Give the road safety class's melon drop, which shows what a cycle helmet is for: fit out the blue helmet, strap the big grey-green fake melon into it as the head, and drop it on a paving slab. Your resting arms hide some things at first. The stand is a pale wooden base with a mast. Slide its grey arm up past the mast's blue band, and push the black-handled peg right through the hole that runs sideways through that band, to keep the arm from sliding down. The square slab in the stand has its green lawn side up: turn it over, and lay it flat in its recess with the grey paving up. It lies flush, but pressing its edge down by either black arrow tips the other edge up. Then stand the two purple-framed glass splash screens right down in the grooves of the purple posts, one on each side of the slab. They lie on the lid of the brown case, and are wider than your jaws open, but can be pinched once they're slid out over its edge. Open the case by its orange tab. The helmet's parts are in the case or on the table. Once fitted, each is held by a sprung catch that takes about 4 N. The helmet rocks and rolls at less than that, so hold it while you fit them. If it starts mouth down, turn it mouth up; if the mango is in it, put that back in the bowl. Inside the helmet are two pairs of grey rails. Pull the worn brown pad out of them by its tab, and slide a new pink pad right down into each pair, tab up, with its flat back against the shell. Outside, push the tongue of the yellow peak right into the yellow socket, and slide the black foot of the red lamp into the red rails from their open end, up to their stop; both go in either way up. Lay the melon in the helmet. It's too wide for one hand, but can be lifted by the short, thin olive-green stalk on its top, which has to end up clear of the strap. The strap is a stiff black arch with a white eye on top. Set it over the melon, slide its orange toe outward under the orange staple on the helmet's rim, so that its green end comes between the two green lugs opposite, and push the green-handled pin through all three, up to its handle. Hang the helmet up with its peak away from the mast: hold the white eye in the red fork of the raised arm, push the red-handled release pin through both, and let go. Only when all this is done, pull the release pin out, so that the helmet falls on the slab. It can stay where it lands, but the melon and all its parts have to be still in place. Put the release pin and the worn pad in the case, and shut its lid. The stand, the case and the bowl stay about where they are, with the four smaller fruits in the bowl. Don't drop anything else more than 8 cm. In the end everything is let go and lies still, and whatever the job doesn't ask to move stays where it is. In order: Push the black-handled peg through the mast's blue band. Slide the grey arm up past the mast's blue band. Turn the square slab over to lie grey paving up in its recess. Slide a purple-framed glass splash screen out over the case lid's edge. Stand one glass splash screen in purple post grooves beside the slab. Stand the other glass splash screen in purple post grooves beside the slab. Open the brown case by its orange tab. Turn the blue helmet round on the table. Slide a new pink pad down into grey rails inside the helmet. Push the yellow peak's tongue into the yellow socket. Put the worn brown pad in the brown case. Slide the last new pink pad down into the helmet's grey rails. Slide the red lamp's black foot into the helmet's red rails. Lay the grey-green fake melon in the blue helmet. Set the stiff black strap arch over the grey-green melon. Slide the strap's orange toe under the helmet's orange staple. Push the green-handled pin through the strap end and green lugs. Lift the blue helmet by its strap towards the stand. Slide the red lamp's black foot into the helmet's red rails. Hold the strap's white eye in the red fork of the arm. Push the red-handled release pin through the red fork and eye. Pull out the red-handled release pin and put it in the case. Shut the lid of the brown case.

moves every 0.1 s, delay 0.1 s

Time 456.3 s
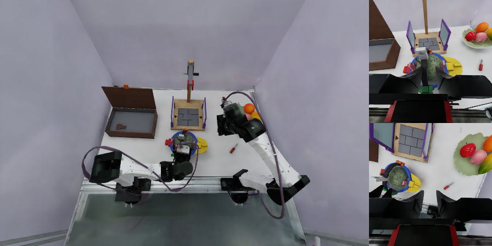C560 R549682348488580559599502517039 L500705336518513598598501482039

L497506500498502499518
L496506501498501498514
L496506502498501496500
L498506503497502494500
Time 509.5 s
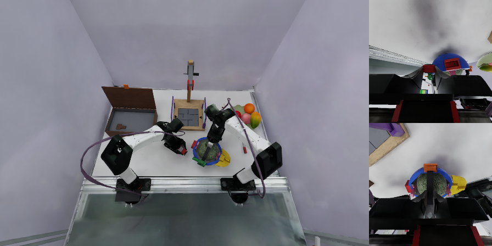C560 R540710344504599512588503452018 L500725331533594490559488580033

L507506492482488493490
L507503496486491495490
L506502499489494496490
L504501499492496498490
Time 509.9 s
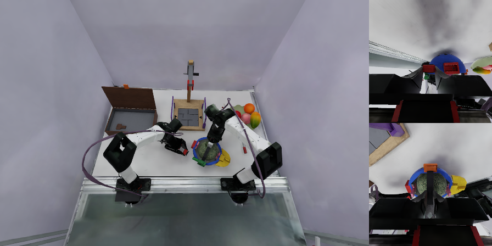C560 R540710344504599512588503452018 L502727331539590482551495586033

L504498501494497498490
L505495504495497498490
L506494506496498498490
L504494505496498498490
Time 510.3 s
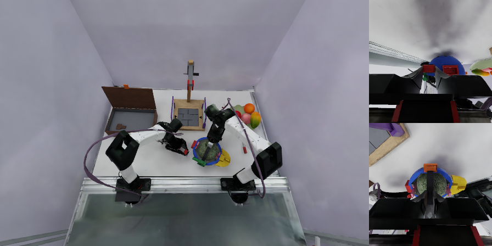C560 R540710344504599512588503452018 L503729332540589480549498587033

L502495501496498499490
L500495497496498499490
L500495497496499499490
L500495497496499499490
L500495496496499499490
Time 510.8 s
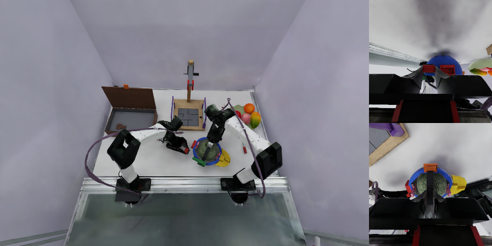C560 R540710344504599512588503452018 L504728333541589480549497587033

L500496496497499499490
L499497497497499500490
L498498498
L498499498
